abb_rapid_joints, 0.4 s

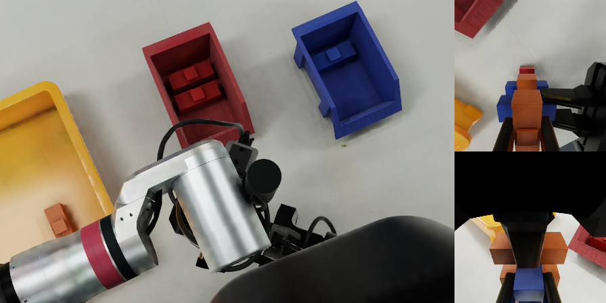R joints 0 -21 32 -89 32 -26 -58, 236 -15 78, 63 75 -19, 77 -64 0, 26. L joints -69 28 -65 -104 50 94 44, 253 9 115, 0 1 -100, -64 -77 0, 26. Camera 173 24 1000, 19 -7 -98, -35 -94 0
T_ROB_R: MoveAbsJ [0.4,-21.3,31.5,-89.2,32.4,-25.6,-58.4], vmax, fine, tool0;
T_ROB_R: g_MoveTo 25.7;
T_ROB_L: MoveAbsJ [-68.7,28.2,-65.2,-103.7,50.4,94.4,44.1], vmax, fine, tool0;
T_ROB_L: g_MoveTo 25.8;

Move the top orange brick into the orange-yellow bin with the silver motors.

T_ROB_R: MoveAbsJ [0.4,-21.3,31.5,-89.1,32.4,-25.2,-58.4], vmax, fine, tool0;
T_ROB_R: g_MoveTo 7.5;
T_ROB_L: MoveAbsJ [-71.3,29.2,-65.9,-105.6,53.0,94.9,42.5], vmax, fine, tool0;
T_ROB_L: g_MoveTo 8.5;
